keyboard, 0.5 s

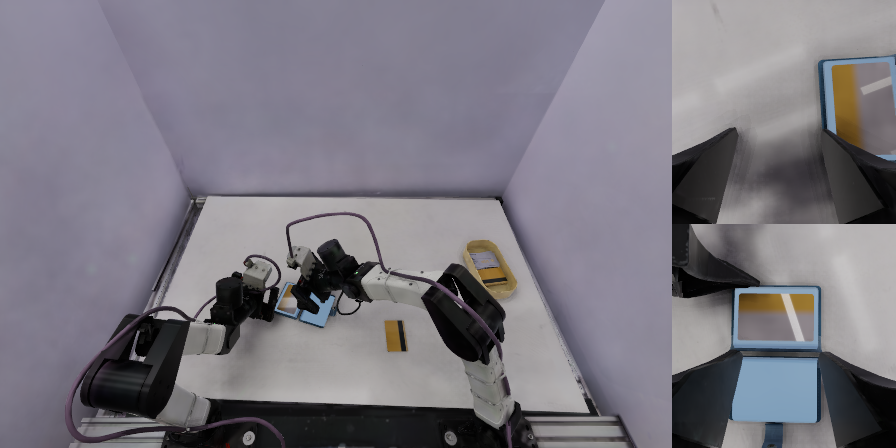R -93 801 456, -76 61 23, 31 3 95, 71. L -221 833 463, 26 52 82, 93 9 -35, 81. Camera 857, -1 75 66, 100 1 0

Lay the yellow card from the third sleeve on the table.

R> a9 f12 s3 z21
